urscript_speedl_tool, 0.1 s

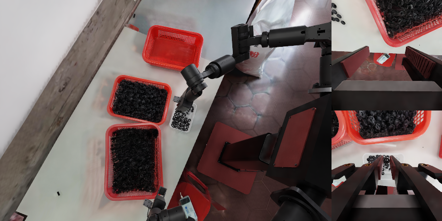R 70 1107 296, -17 98 6, 31 0 95, 17. L -40 1061 -171, -3 100 3, 39 -2 92, 86. Camera 1245, 0 97 24, 100 0 0

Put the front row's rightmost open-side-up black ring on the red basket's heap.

speedl(in_tool([0.049, -0.007, -0.006, 0.00, 0.11, 0.00]), a=5) # right
rq_move(221) # right
speedl(in_tool([0.000, 0.000, 0.000, 0.00, 0.00, 0.00]), a=5) # left
rq_move(0) # left
